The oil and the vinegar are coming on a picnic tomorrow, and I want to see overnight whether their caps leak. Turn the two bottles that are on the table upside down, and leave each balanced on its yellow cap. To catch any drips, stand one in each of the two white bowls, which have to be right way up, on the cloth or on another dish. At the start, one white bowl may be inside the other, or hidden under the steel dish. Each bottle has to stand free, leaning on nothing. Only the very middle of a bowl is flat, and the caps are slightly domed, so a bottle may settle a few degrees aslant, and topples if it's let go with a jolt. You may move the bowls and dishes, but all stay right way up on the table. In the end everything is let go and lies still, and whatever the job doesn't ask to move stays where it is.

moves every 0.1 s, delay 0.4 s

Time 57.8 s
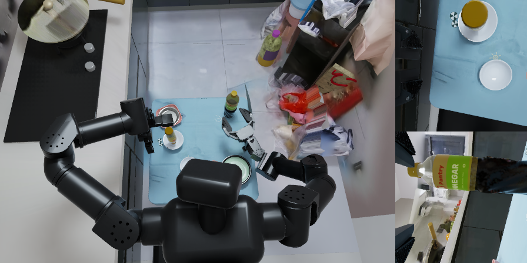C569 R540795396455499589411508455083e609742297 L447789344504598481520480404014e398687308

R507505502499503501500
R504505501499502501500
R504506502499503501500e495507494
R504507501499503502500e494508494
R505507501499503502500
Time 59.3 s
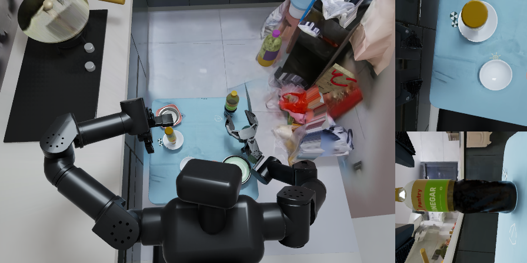C569 R549804400470500596404501470083e602750294 L447789344504598481520480404014e398687308

R493497528
R496497526
R498498521
R498498517
R499499512
R499499510
R499499509
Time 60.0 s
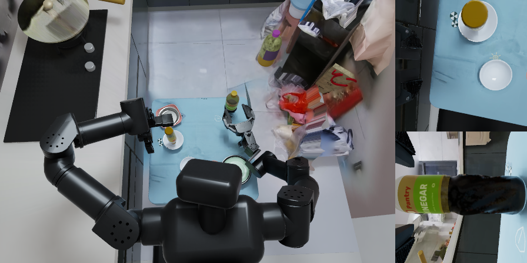C569 R545804409470500595405500470083e595751298 L447789344504598481520480404014e398687308

R498498509
R499499508
R499499508
R499499509
R500499506501501500460
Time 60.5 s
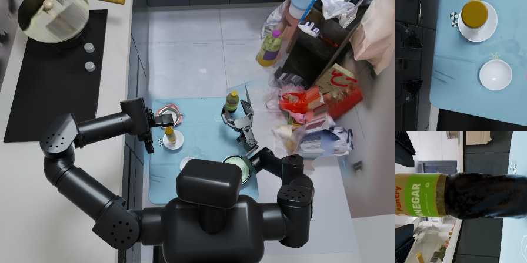C569 R544804414470500596404500470083e590752300 L447789344504598481520480404014e398687308

R501499503501501500460
R501499501500500500460
R501500500500500500460
R500500500500500500460
R500500500500500500460
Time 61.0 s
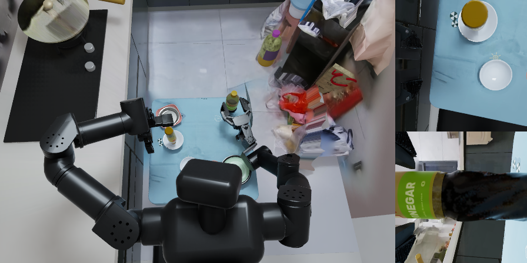C569 R543803417471500596404500471072e586752301 L447789344504598481520480404014e398687308

R500500500500500500460
hold
hold
hold
hold
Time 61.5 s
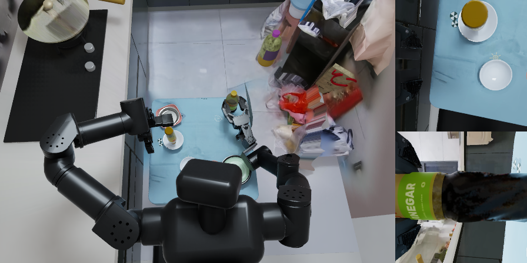C569 R543803418471500596404500471056e587752301 L447789344504598481520480404014e398687308

R499494500499500501490
R499488500
R493482499498499506490
R487479500496498511490
R482484499494497516490
R482488498493497518490
R482494495492498518490
R482497494491498517490
R482498493491497517490
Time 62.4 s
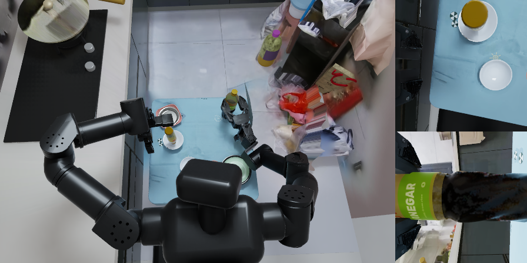C569 R541799417470504595405488471056e595749301 L447789344504598481520480404014e398687308

R483498493491497518490
R484500491491497517490
R484501490491497517490
R484502489490497517490
R485502489490497517490
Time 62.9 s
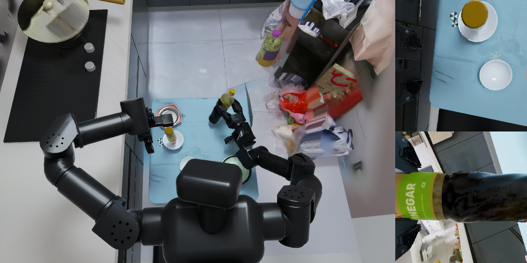C569 R533799413464512593416452474056e599748299 L447789344504598481520480404014e398687308

R485501488490497517490
R485501488490497516490
R485501487491497516490
R485501486491498517490
R486502484490498517490
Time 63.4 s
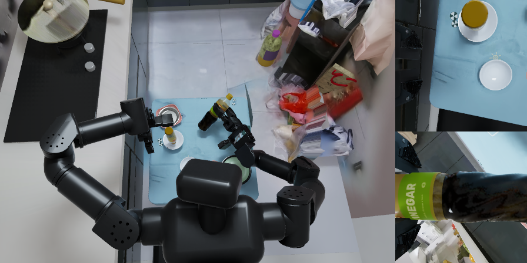C569 R527803407456519588434427482056e602749296 L447789344504598481520480404014e398687308

R486501484490497517490
R487500484490497517490
R487499484490498516490
R486499483490498516490
R485499482490498517490
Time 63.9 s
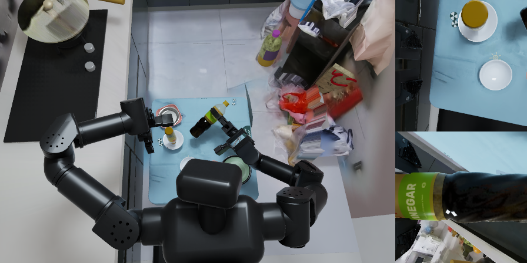C569 R520806399447523582458409498056e604749292 L447789344504598481520480404014e398687308

R486499482490498517490
R487499482490499517490
R487498482490499517490
R486498481490499516490
R485497481490499516490
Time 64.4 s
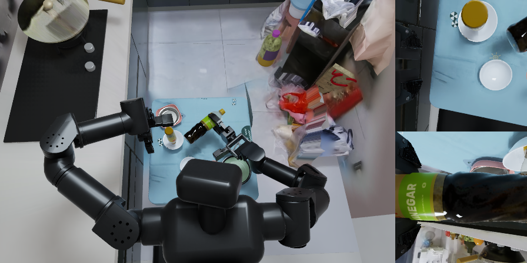C569 R514809390438523575485403517056e606750288 L447789344504598481520480404014e398687308

R485497481490499517490
R484496481489499517490
R486498481489500517490
R485497481489500517490e493509487
R485498480489500517490
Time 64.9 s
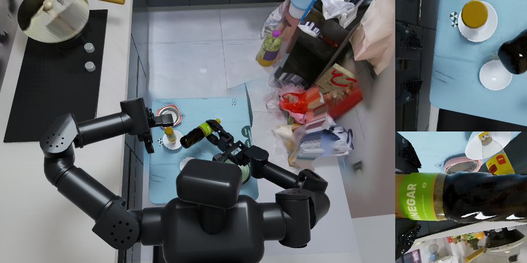C569 R507809378430518569515409540056e606752284 L447789344504598481520480404014e398687308

R486497480489501517490
R487497480489501516490
R485497479489500516490
R486497479489500517490
R486497478489501517490
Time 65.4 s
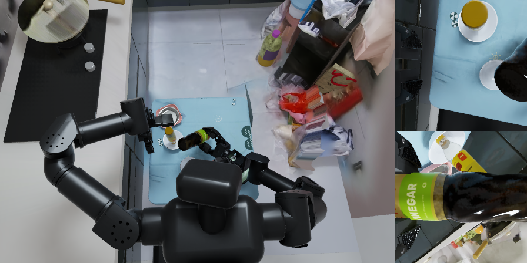C569 R501809368426513566539429558056e603756278 L447789344504598481520480404014e398687308

R486499478489501516490
R485499477489501516490
R485499476488501516490
R485500474488501516490
R487500476489501515490
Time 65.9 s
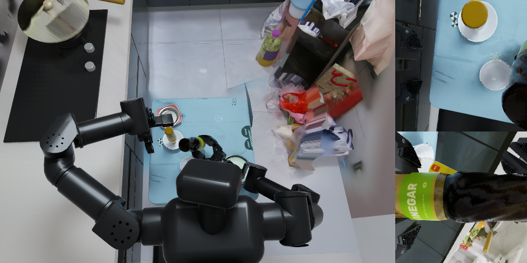C569 R495809357425506566557457569056e599759273 L447789344504598481520480404014e398687308

R491500484493500510490
R493500487495500507490
R493499489495501507490
R491499487495500507490
R493499489496500506490
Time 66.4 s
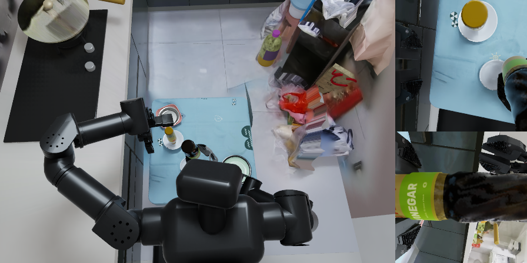C569 R490810347426502567566484574056e594762267 L447789344504598481520480404014e398687308

R495498492497500505490
R495498493497500505490
R494498492497500505490
R494498492497500505490
R495498493498500504490
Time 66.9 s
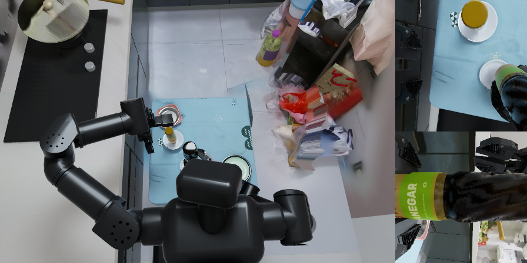C569 R488811343427501568568498573056e591763263 L447789344504598481520480404014e398687308

R497497496
R498497498
R498496500
R498496500
R498496499
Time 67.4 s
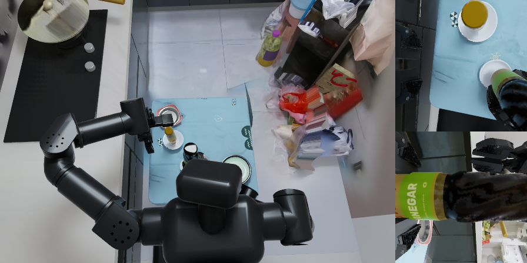C569 R486811339427500569569506572056e589764261 L447789344504598481520480404014e398687308

R498496499
R498496500
R498496499
R498496499
R498496499
R498496500
R498496500
R498497499
R498497499
R498497500
R498498500
R498498499
R499497499
R499497500
R499497500
R499497500
R499498500
R499498500
R499498500
R499497500
R499497500
R498505499
R498513498
R498517499499500500490
R499516500
R499511500
R500507500
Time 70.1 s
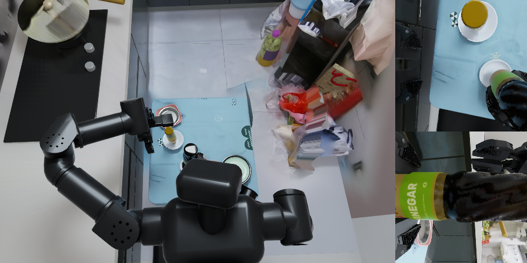C569 R486813339427499569569507573056e587765261 L447789344504598481520480404014e398687308

R500506501
R499506502
R499506502
R501505502
R501504502
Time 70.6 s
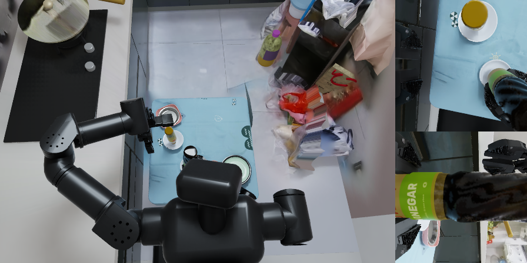C569 R486819338427500569569507572056e581766262 L447789344504598481520480404014e398687308

R500504502
R500501502
hold
hold
hold
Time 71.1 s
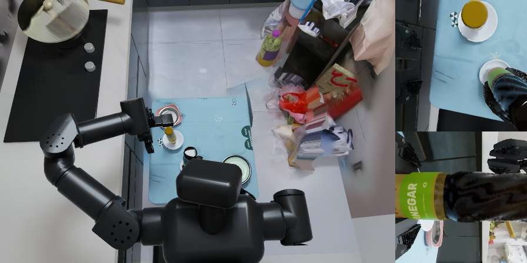C569 R485822338427500569568507573056e578767263 L447789344504598481520480404014e398687308

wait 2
R501500501500500500515
R500500501500500500515
R500500500500500500513
R500501499500500500507
hold
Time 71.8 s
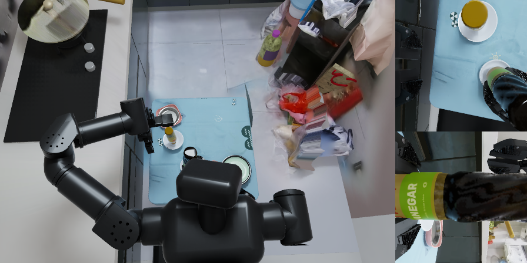C569 R485822338427500569568507573056e577767263 L447789344504598481520480404015e398687308

R500502499
hold
hold
hold
hold
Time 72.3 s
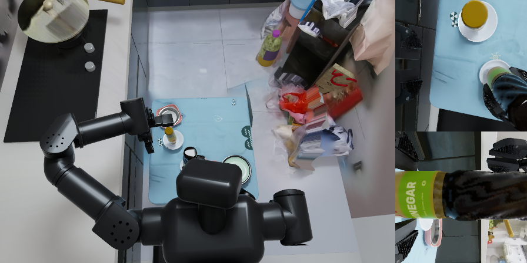C569 R486822339427499569568507573070e578767263 L447789344504598481520480404015e398687308

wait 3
R504496496500500500513
R508492492500500500513
R514487483500500500510
R517482478500499500505
R520479475
R520477475
R519477474
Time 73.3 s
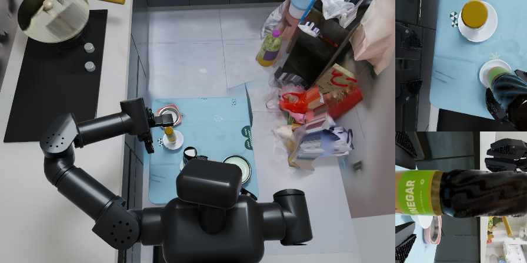C569 R488820337427499569569507572079e582766261 L447789344504598481520480404015e398687308

R520478474
R516482479
R512487485
R506493493
R502498497
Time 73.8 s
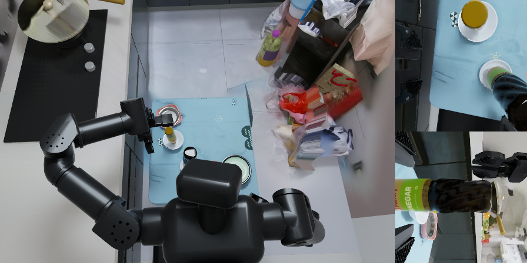C569 R501809325427499568568507573083e600759254 L447789344504598481520480404015e398687308

hold
hold
hold
hold
hold
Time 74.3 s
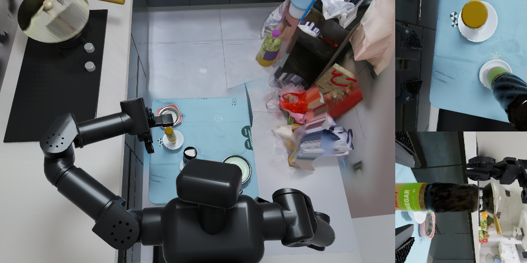C569 R504805321427499568568507573083e607756251 L447789344504598481520480404015e398687308

hold
hold
hold
hold
hold
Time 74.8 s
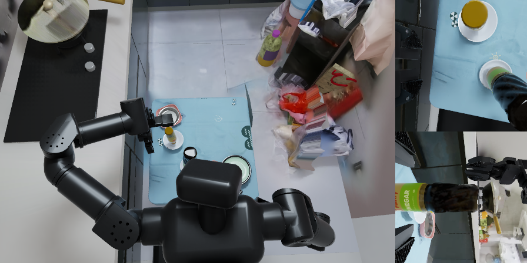C569 R504805321427499568568507573083e607756251 L447789344504598481520480404015e398687308

hold
hold
hold
hold
hold
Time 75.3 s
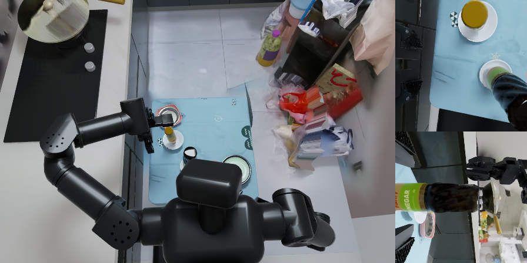C569 R504805321427499568568507573083e607756251 L447789344504598481520480404015e398687308

hold
hold
hold
hold
hold
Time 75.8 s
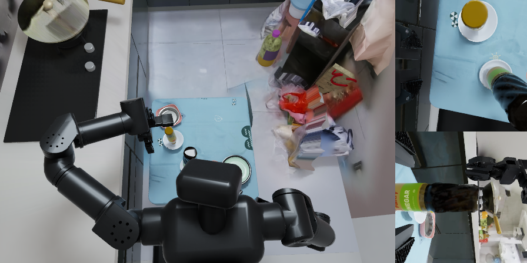C569 R504805321427499568568507573083e607756251 L447789344504598481520480404015e398687308

done
